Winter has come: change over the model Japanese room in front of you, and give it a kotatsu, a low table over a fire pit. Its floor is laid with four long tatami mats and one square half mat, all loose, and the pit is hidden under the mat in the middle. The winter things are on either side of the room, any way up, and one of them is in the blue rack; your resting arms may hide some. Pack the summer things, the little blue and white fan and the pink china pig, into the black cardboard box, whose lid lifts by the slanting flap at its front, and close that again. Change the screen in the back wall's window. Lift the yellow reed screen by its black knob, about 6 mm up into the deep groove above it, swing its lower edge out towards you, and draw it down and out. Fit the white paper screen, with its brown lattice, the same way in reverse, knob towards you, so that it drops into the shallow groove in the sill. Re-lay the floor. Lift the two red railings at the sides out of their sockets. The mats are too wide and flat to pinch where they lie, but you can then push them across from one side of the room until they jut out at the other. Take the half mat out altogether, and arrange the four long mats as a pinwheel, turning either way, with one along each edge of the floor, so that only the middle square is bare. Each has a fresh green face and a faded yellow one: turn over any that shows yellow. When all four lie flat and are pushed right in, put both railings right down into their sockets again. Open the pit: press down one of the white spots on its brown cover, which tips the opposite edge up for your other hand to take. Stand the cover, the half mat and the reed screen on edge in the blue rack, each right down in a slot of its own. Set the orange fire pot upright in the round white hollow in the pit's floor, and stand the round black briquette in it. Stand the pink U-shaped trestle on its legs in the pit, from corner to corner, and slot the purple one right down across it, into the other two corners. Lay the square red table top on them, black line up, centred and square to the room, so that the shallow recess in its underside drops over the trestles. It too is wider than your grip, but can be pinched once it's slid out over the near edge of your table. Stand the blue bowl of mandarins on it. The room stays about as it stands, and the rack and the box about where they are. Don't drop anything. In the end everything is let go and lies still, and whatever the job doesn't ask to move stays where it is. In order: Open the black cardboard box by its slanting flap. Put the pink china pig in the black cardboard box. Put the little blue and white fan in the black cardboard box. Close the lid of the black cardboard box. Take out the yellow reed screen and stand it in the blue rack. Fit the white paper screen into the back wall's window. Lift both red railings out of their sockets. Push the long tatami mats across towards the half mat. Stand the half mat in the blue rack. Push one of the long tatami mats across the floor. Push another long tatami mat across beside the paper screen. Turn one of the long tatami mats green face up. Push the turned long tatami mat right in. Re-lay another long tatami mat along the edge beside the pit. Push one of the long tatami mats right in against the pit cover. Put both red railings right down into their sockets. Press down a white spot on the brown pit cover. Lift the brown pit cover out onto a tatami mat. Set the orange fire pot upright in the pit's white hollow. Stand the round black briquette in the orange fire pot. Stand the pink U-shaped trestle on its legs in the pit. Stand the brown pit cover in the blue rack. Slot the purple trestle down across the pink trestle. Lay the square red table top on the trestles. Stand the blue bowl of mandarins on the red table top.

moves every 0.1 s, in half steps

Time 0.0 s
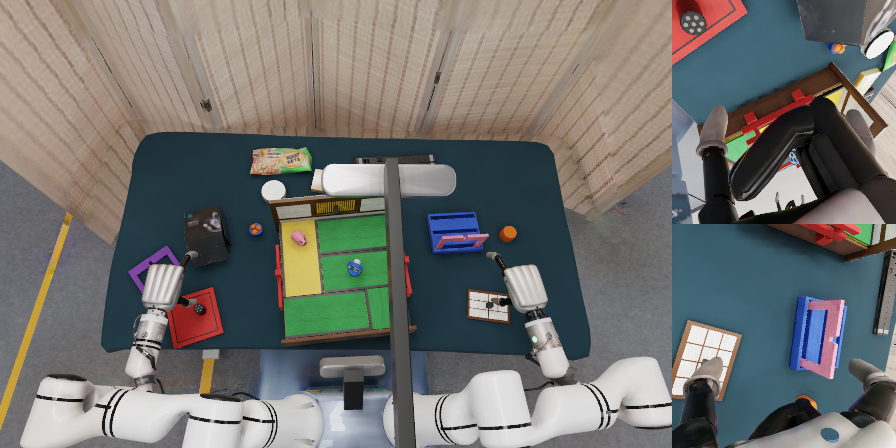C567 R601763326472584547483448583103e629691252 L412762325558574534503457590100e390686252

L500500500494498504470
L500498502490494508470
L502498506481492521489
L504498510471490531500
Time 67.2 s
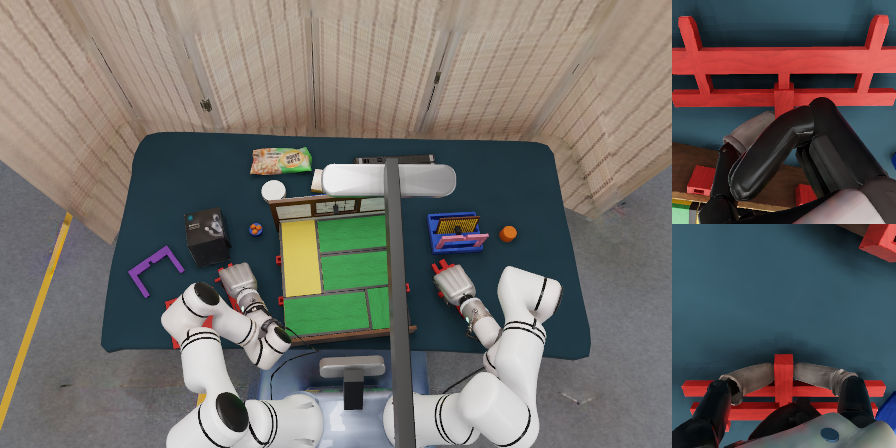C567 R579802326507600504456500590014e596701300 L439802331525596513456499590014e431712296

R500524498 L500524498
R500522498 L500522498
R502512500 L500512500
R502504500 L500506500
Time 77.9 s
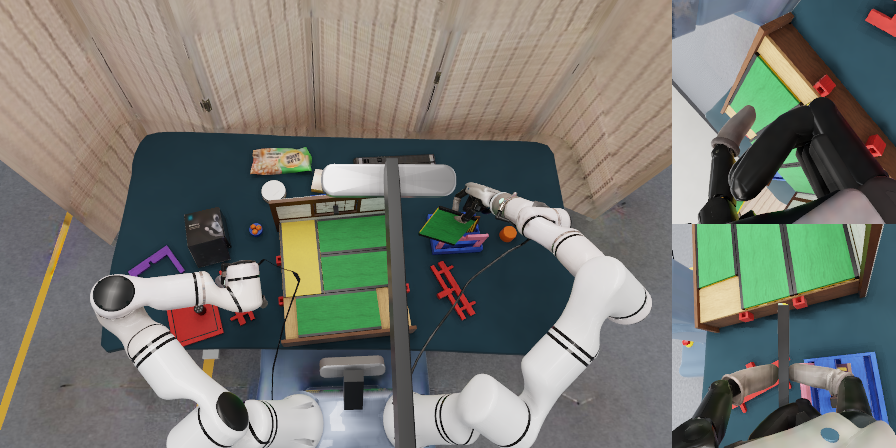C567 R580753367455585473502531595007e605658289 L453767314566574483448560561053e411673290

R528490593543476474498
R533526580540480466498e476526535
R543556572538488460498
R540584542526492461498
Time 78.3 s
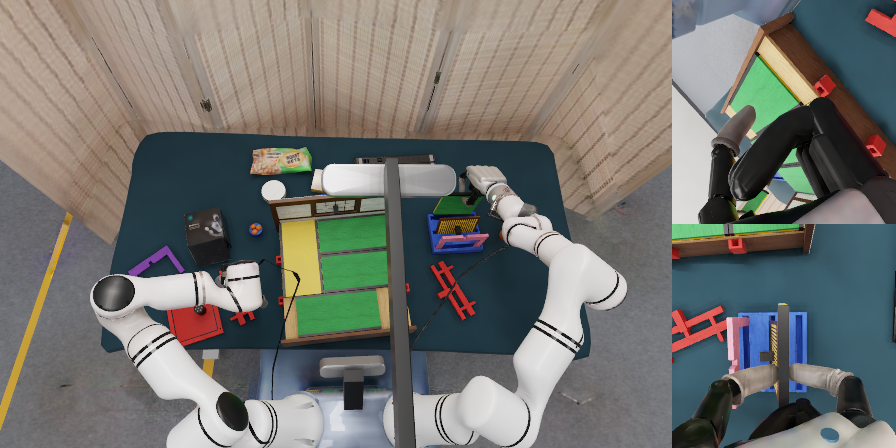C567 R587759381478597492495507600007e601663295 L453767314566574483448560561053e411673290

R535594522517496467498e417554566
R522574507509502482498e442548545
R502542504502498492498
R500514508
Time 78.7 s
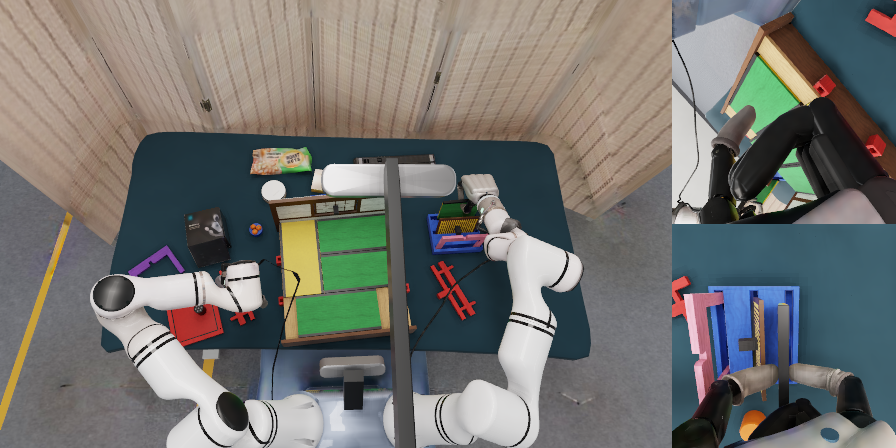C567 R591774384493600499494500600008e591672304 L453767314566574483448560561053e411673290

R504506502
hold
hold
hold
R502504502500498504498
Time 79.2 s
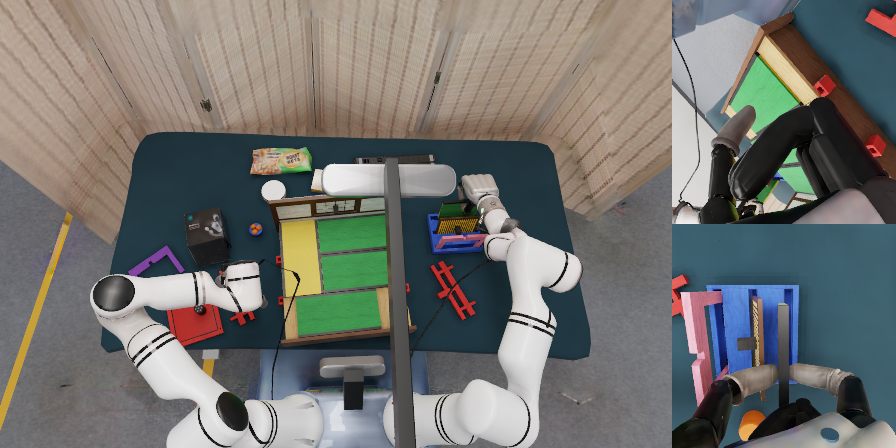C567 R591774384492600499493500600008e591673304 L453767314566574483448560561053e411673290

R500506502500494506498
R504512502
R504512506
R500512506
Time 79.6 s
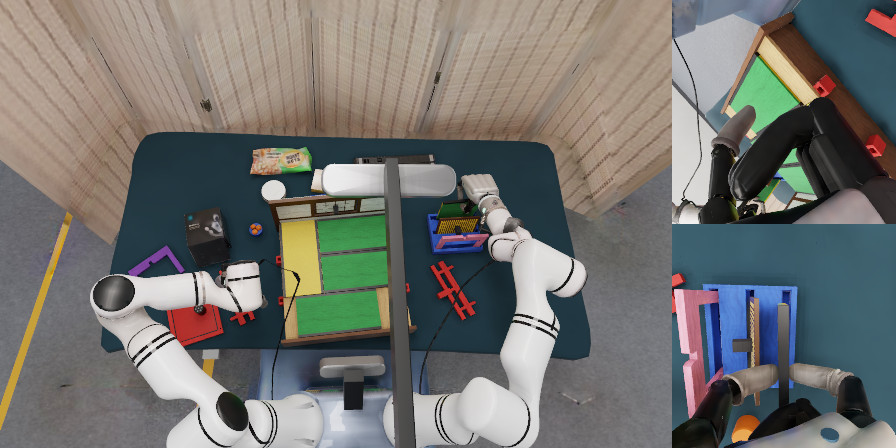C567 R592776385491600499491500600008e594676303 L453767314566574483448560561053e411673290

R500512506
R500514502
R500514500500500502498
R502524496500500508498
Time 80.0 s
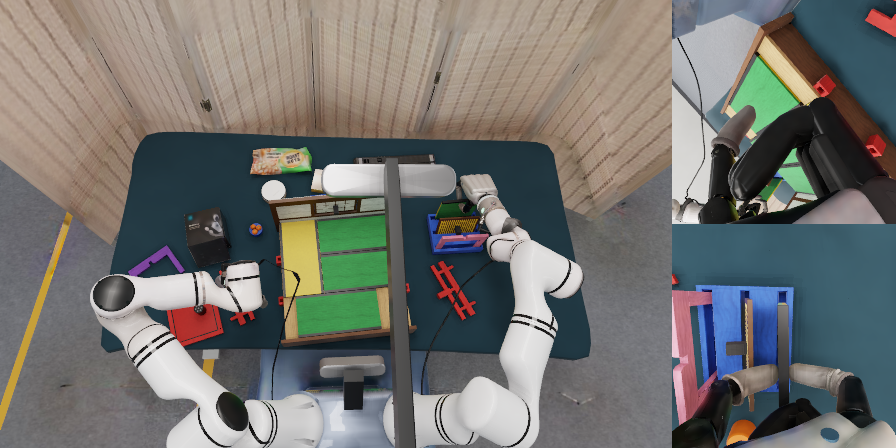C567 R591778387488599500491499600008e595679303 L453767314566574483448560561053e411673290

R504532496500500510498
R506534490
R502526492
R500512496
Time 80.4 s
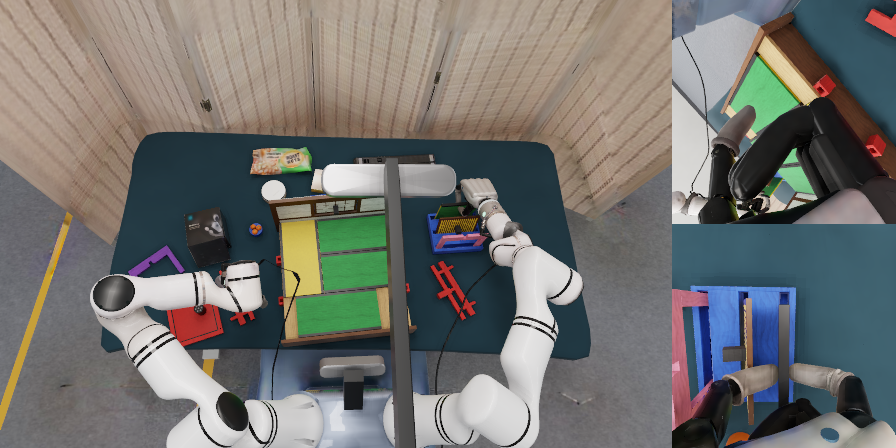C567 R592783386485599500491499600008e597684302 L453767314566574483448560561053e411673290

R500506498
hold
hold
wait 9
R500500498498500500520
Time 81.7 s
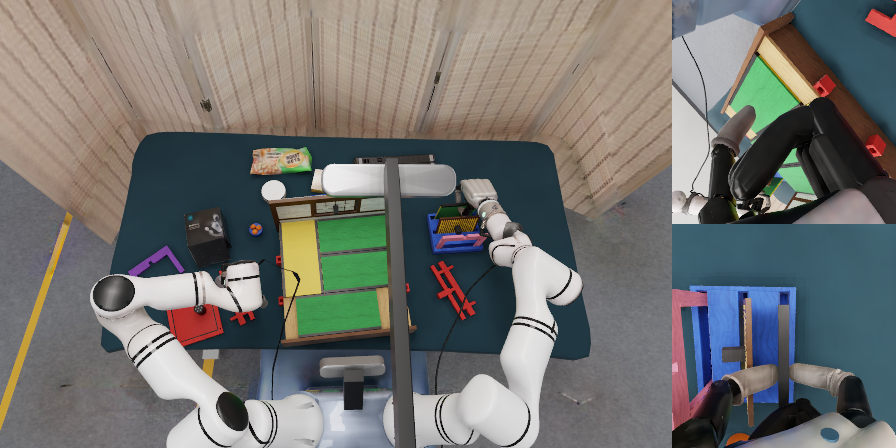C567 R592783386485599499491499600008e597685302 L453767314566574483448560561053e411673290

R500500498498500500520
R500498498500500500510
R500494504502500502505
R502480504 L503506512504506502500
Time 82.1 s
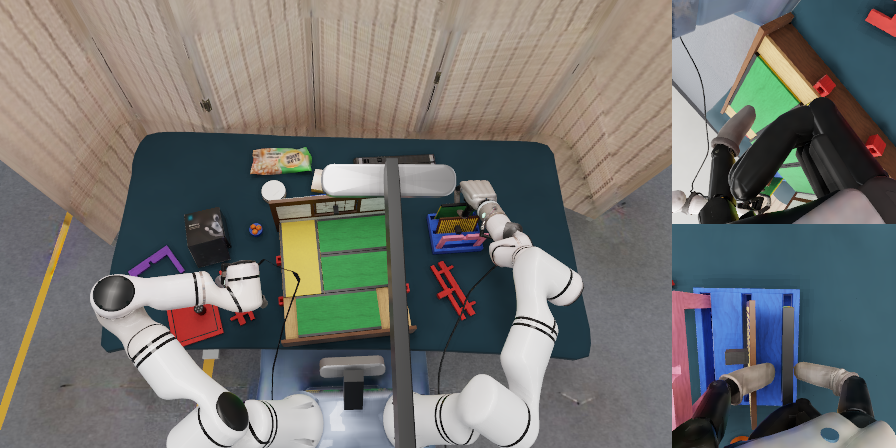C567 R592784385485599498491500600016e597685302 L453767314566574483448560561053e411673290

R504464504 L505512524506512502500
R502454506 L514526553512524505500
R500454506 L517538575518534507500
R500472504 L524544589520542507500
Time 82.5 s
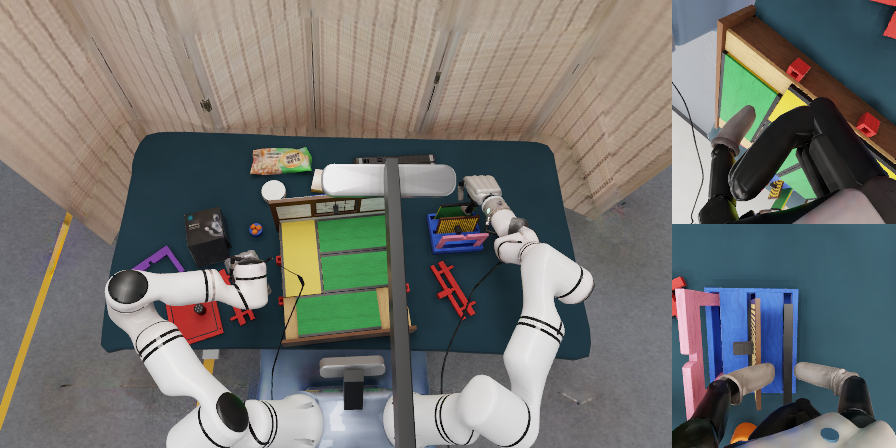C567 R592776385485599499491500600017e598678301 L455773327558579478461550577053e414679294

R500488504 L522548595522544507500
R500496502 L523556571516532505500
R500496504 L520564541508518502500
R500496504 L529544517504508500500
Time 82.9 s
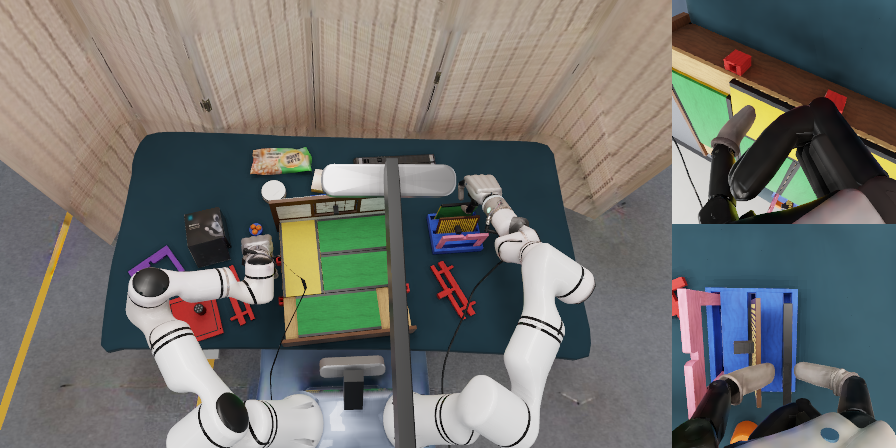C567 R593776385485599498491500600017e598678301 L459784340551583475475541588053e418688297

R500494504 L538518506
R498494504 L544504504
R498496502 L544500506
L540498506
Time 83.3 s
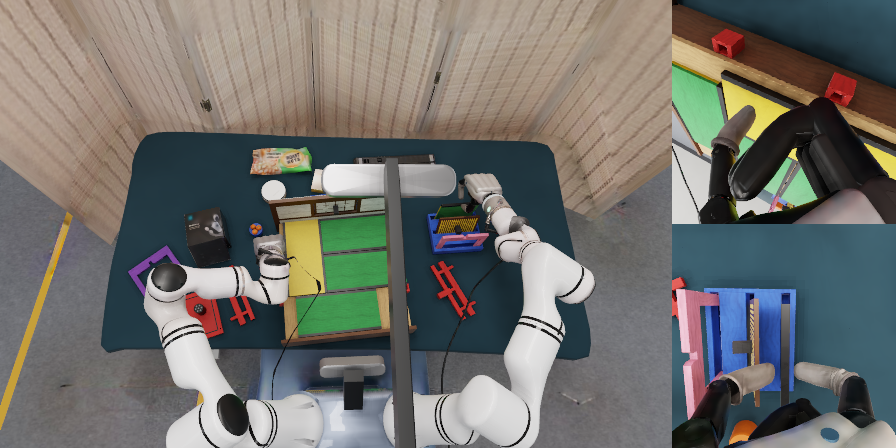C567 R592775386485599499491500600017e598678301 L467785341550583476476540588053e424691300

L538498504
L522500501
L510500500
hold
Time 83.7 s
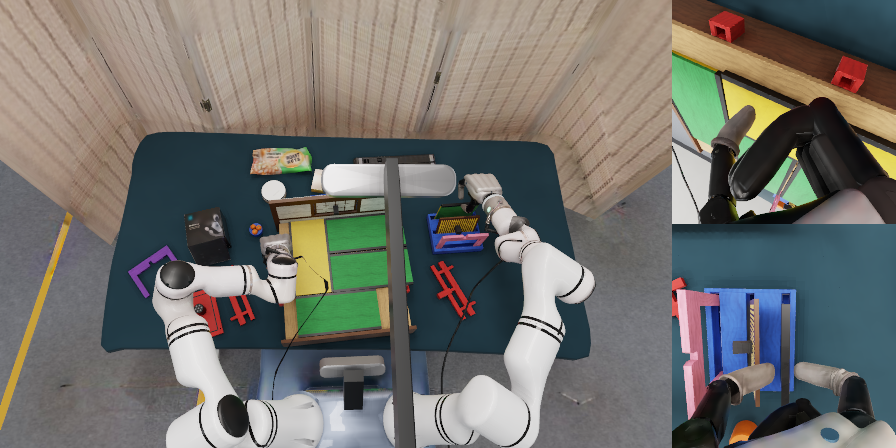C567 R592775386485599499491500600017e598677301 L470785341550583476476541588053e427691301

hold
R492496494498500498540 L492492500
R483490485496498496540 L482482497
R457482466490496496520 L460456504496498494500
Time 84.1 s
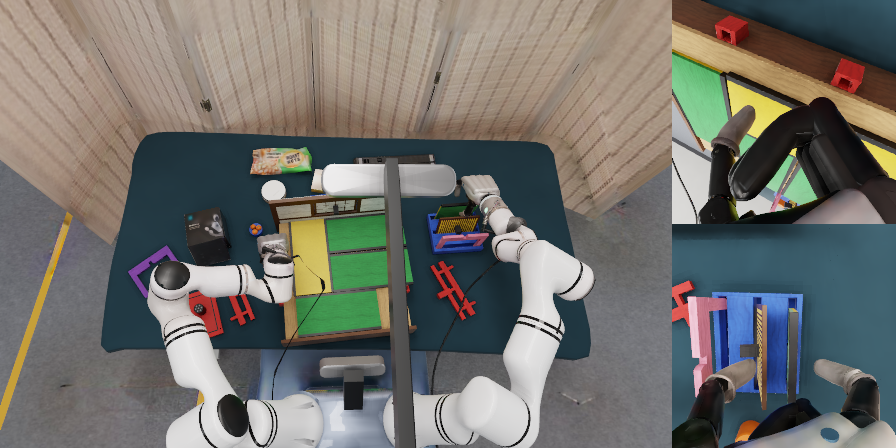C567 R590774383487599496490503599052e595673302 L468782341551582474477542588053e424688299

R442478447486494491505 L445432512493496486500
R423488435484492489500 L431434525493490478500
R417500428483492487500 L429446527493488472500
R413520424481492487500 L443464522495488480500
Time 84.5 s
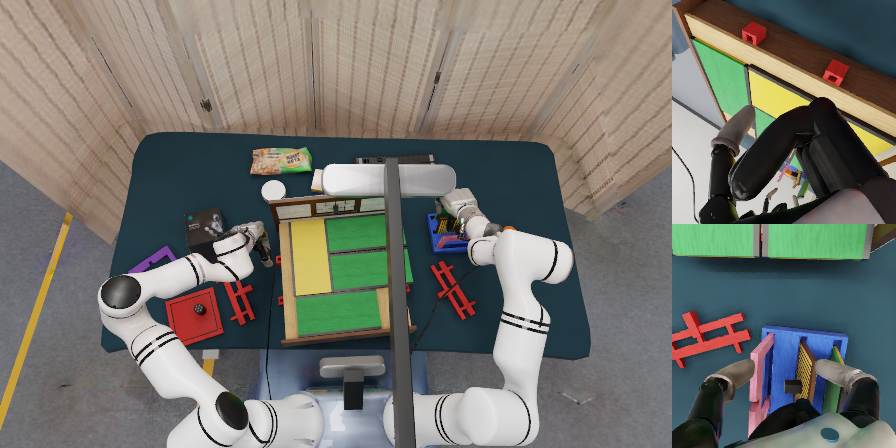C567 R574774368497598483485516597053e579662304 L455771344563572472480550584053e410678291

R415536428481492487500 L465478514497490488500
R431554439484494489500 L490490506498496492500
R446562454488496491500 L496496504
R463550474494498496500
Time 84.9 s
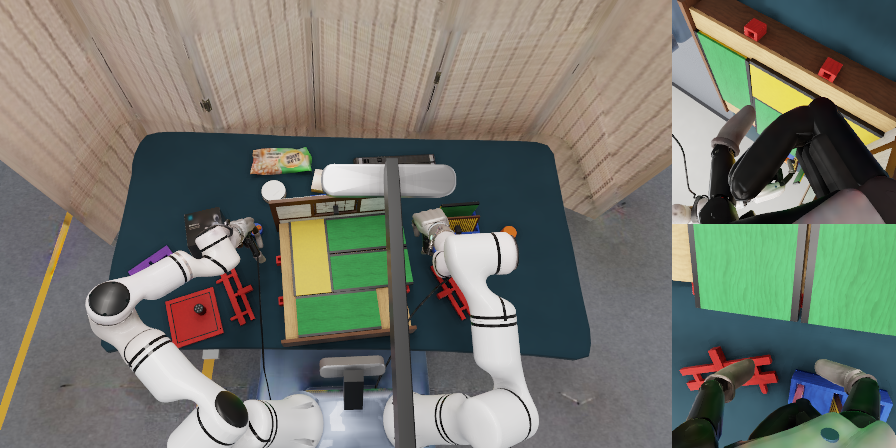C567 R561784357504596473482528595053e561664307 L452769345567569473480552583053e408677288

R466532493
R466512501
R458504496
R456500496
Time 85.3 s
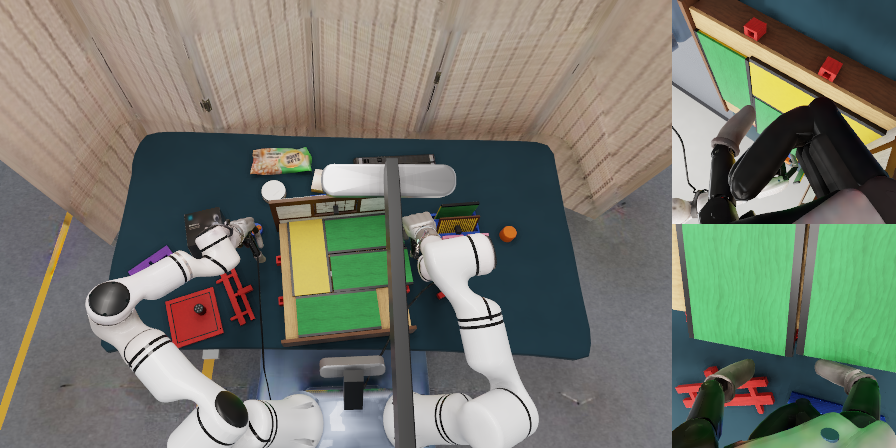C567 R553787356505596473482527595053e553667306 L452769346567569473480552583053e408677288

R456502494
R458502494
R458500494
R462500494
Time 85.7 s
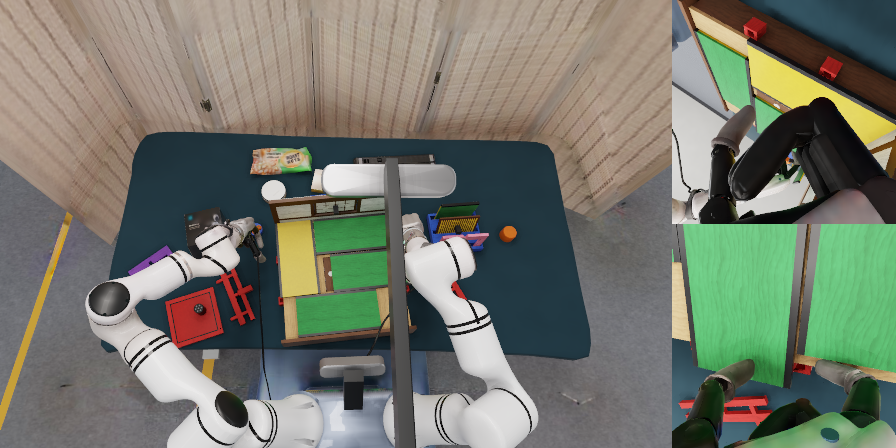C567 R545787355505596473482527595053e545667304 L452769346567569473480552583053e408677288

R466502497
R482502497
R494500500
R498502500
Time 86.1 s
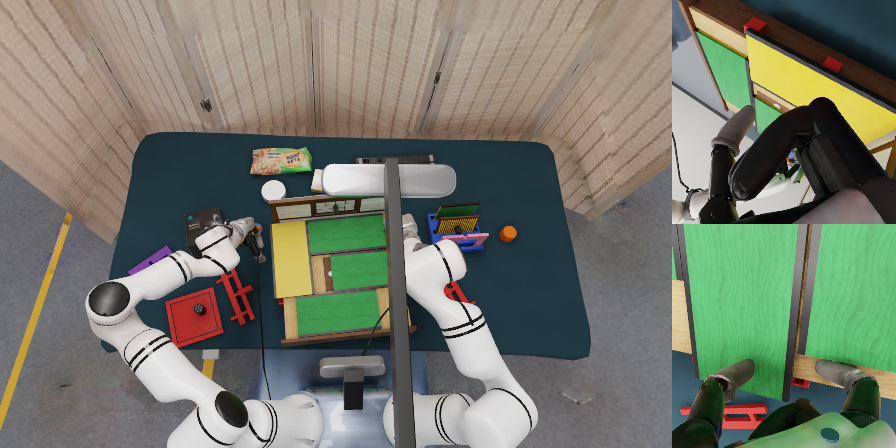C567 R542787355505596473482527595053e542668303 L452769346567569473480552583053e408677288

hold
hold
R510492500 L498502498496494496471
R520484501 L498506498492490492471
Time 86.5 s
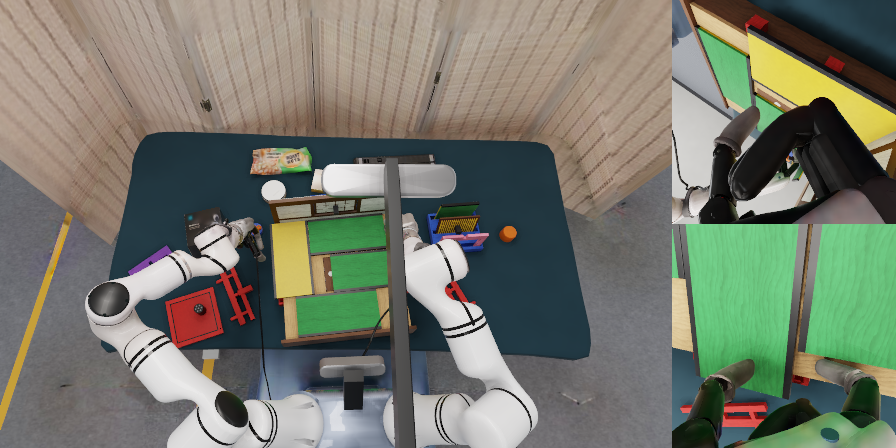C567 R543785355505596473482527595053e544666303 L452769345569567474479553582036e407677288

R541462488502506504500 L496514496485476483489
R553444474504508508500 L498520490479464475500
R562450465506512510500 L497524488475458471500
R564466459505516512500 L499526488475458469500
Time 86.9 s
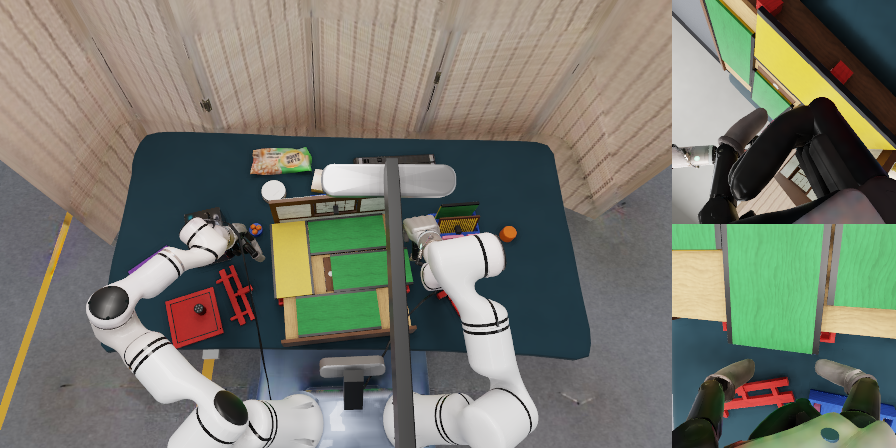C567 R553777350499597476486524596053e554657303 L451772344583553483472567569029e406681287

R548482464504512510500 L501526488475456469500
R531488481504506506500 L499528486473456469500
R510494492 L499528486473458469500
R504500496 L499528486473456469500
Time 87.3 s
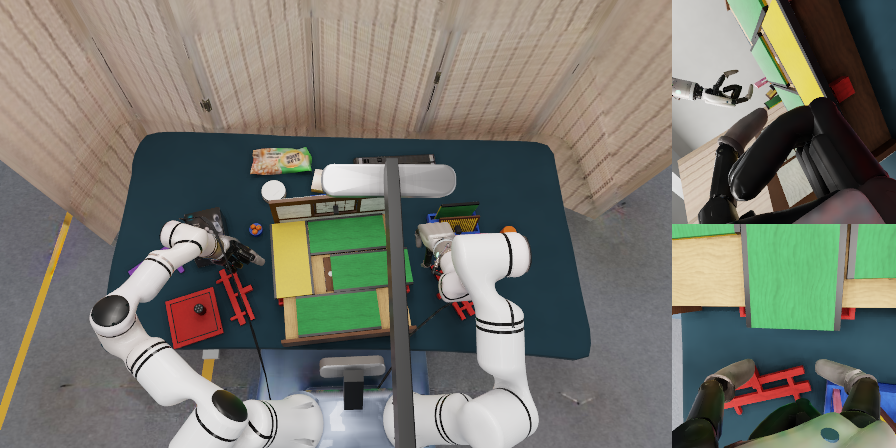C567 R560774345493597478490522597053e562655303 L451778342596528507472586543029e404691284

L499528486473456469500
L499530484473458469500
L503534484473458469500
L507536486473458469500
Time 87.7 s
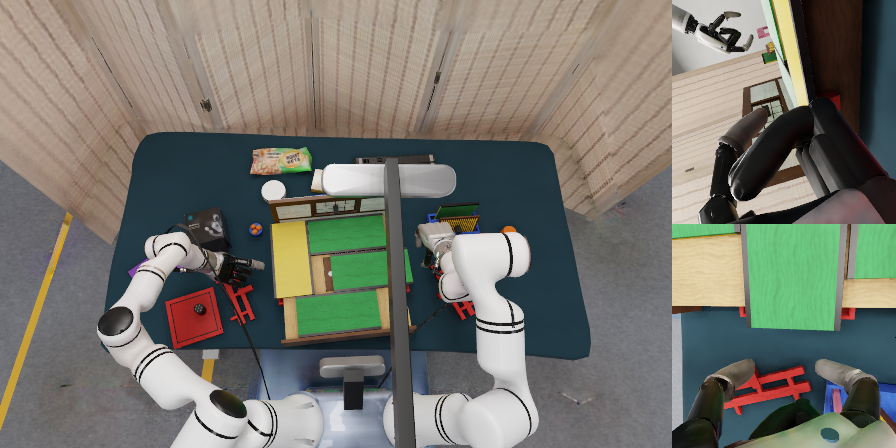C567 R560774345493597478490522597053e562655303 L451783340594512531481596521029e404699281

L511538486473460469500
L517540487475460469500
L517532489483472479500
L514522493489484487500
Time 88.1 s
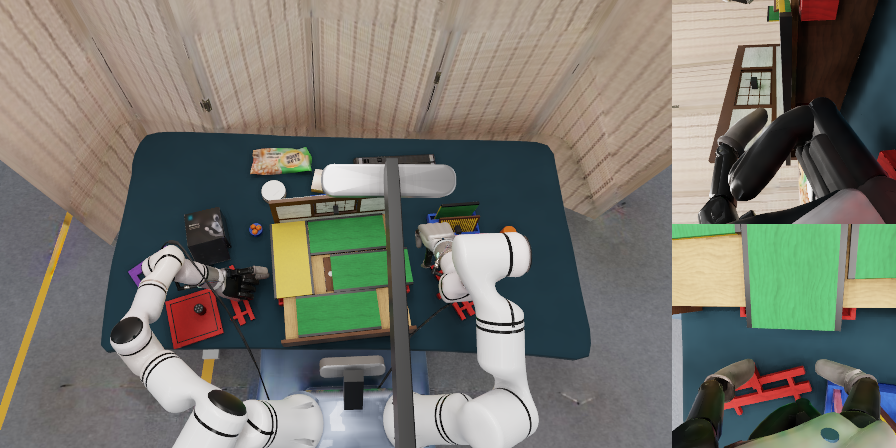C567 R560774345493597478490522597053e562655303 L453790338584501555498600502029e406710279

L508510498494492494500
L504504496
hold
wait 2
L510500498
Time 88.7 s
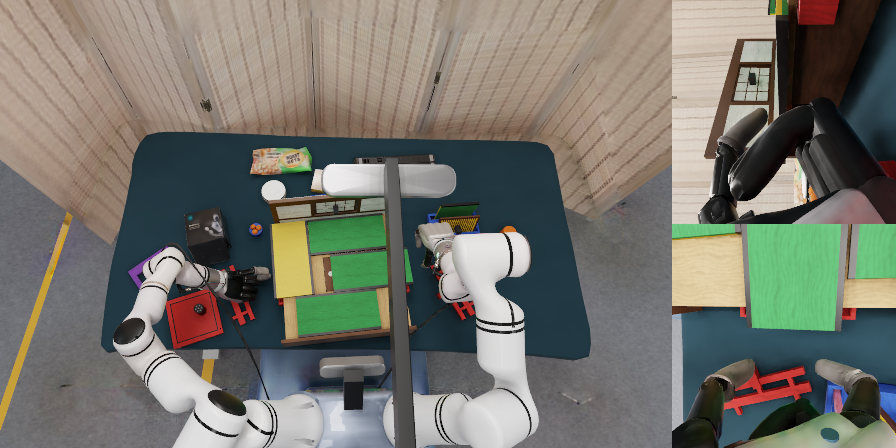C567 R560774345493597478490522597053e562655303 L454791338582500557500600500029e407711278

L516500501
L526502501
L536504502
L532502501
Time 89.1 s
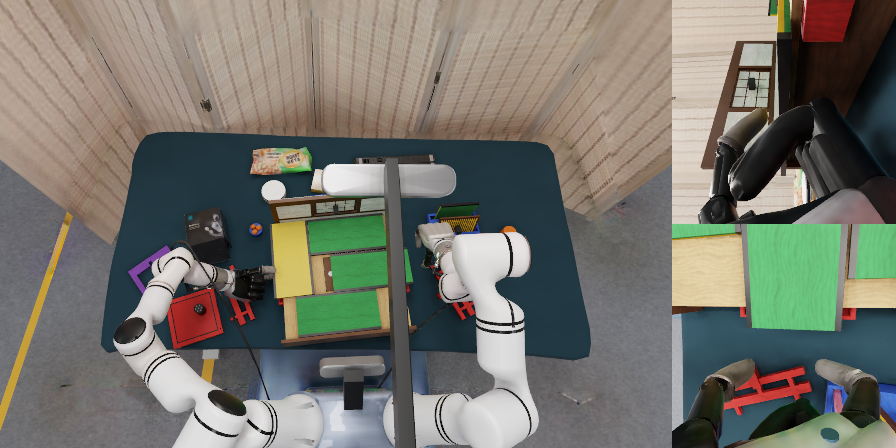C567 R560774345493597478490522597053e562655303 L459791338582500557500600500029e407711279

L522502499
L510502498
L504502498
hold
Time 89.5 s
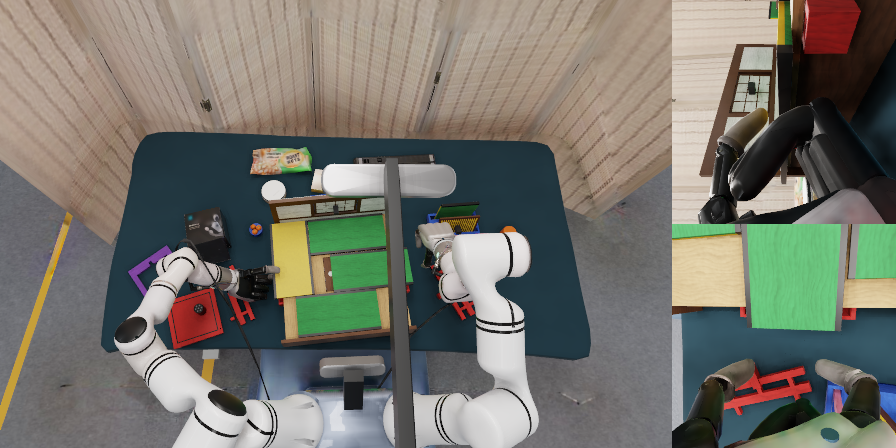C567 R560774345493597478490522597053e562655303 L461791338582500557500600500029e407711279

hold
R500500500500500500472 L500502500500502500471
R500500500500500500472 L500502500500502500471
R500500500500500500490
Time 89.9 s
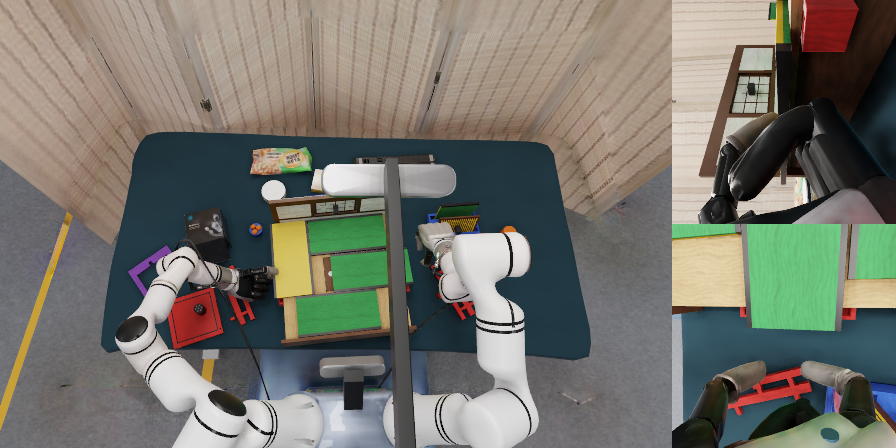C567 R560774345493597478490522597030e563655303 L461791339583500556500600500007e407711279

hold
hold
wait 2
R492492502498504504500 L500488498
R484484503498506506500 L500476498
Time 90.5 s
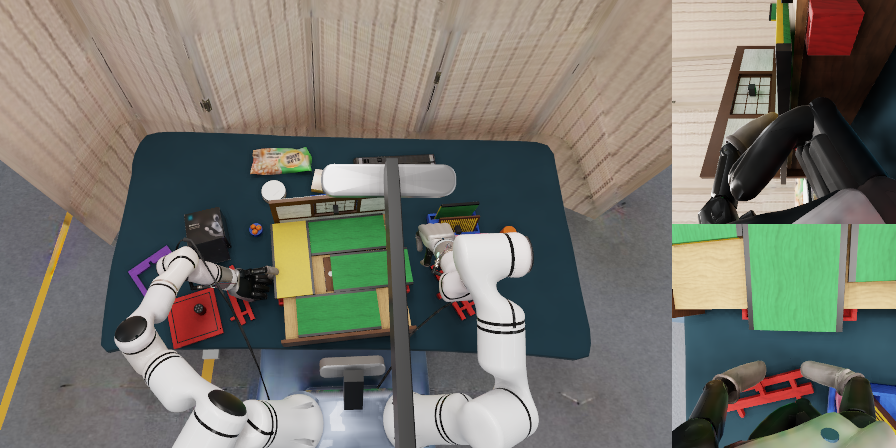C567 R559773345491597477492523597030e563653302 L462790338583500556500600500007e406710278

R464464510493510514500 L504444492514498497497
R447448512489514520500 L513418485528494493497
R433432517489518526500 L524412491544492490497
R425426515485522529500 L534414501555492488497
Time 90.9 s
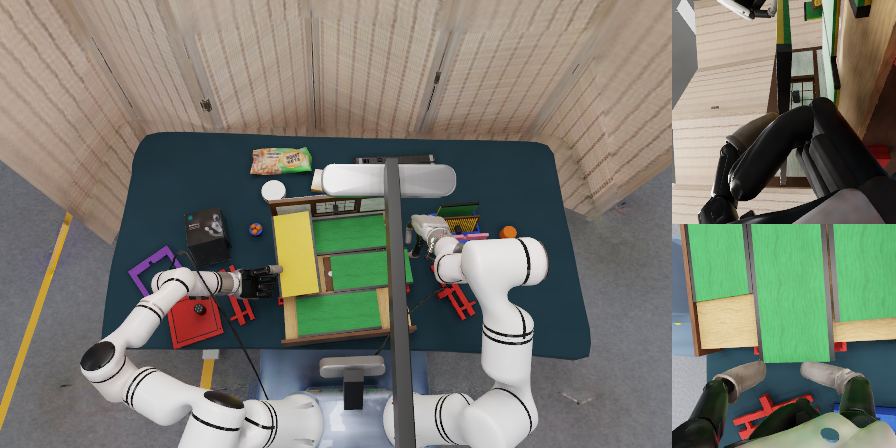C567 R548763347473592471500530595030e563644296 L467774336581482556506597523007e397706266

R423422517485522531500 L547416516557492488497
R421422515485522531500 L555418528554494490497
R423422513485524529500 L565416529556496490497
R423422513485522529500 L567418523556496490497e517552471
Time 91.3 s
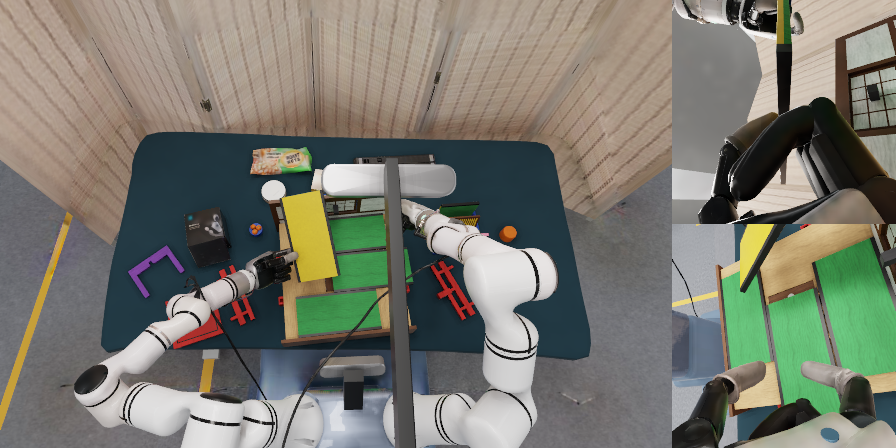C567 R534749350450581469508540591030e561637289 L477759341576458549509583556007e396709257

R423422513485522529500 L565424517552496492497e536580464
R423424513483522531500 L561430517548496492497
R429432511485518527500 L546450512534498493497
R442442507487516521500 L528468511518498493497
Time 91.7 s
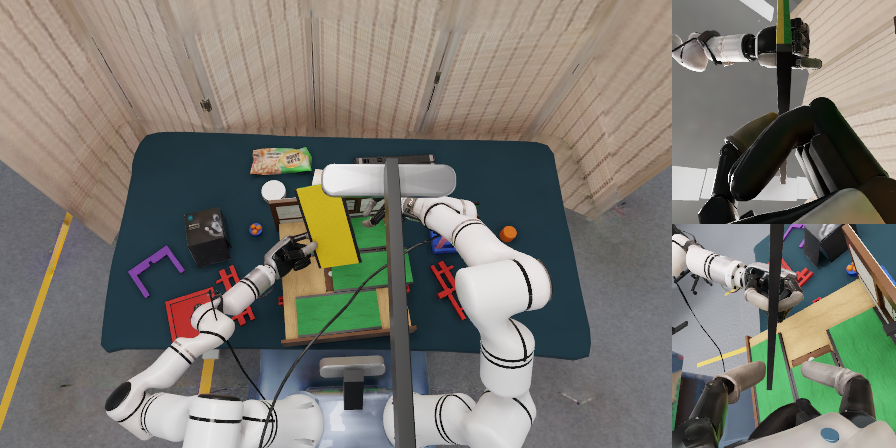C567 R518732353427562471513554583030e556634285 L490746344573440533512559580007e404725251

R460462504491510514500 L512484507508498496497
R474476501496504508500 L502494504
R488490499
R494496502 L498496502
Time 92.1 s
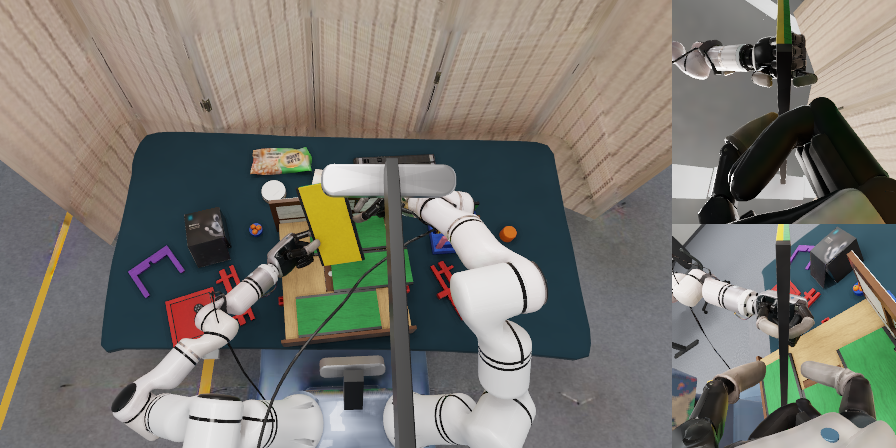C567 R513727353423557472513557581030e554634284 L491745345572439533512557581007e406727250

L498496502
L498498502
L498498500
hold
